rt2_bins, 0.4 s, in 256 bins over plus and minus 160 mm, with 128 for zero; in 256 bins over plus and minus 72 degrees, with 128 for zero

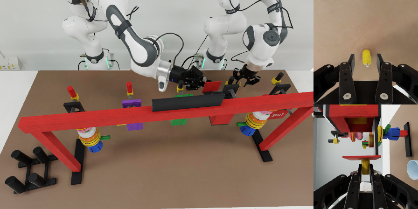R 505 202 267, 39 92 -1, 0 -1 -100, 19. L 327 471 68, -16 5 -99, -50 -86 4, 42. Camera 1047 -42 876, -58 3 -81, 3 100 2

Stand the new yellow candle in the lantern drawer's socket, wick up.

0 128 128 128 128 128 128 255 129 128 128 128 128 127 134
